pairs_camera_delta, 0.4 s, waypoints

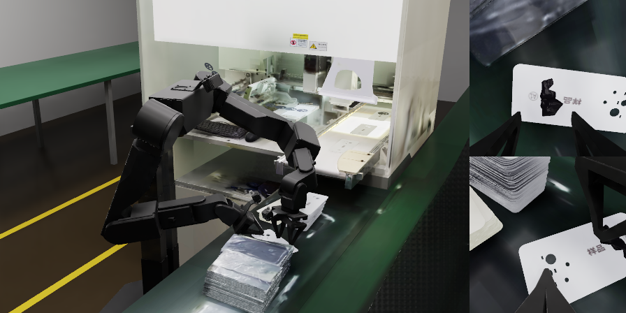R 83 244 1778, 78 53 32, 15 34 -93, 0. L 157 253 1703, -13 96 23, -60 -26 76, 56. Base. Camera 852, 0 -94 -34

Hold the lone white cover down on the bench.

R: position x=-5 y=+11 z=+3 rotation rx=-0.2 ry=-0.1 rz=+1.7 | L: position x=-2 y=+8 z=+3 rotation rx=+0.0 ry=-0.8 rz=+0.2 grip=-1 | base forward=+0 left=+0 turn_left=+0.0
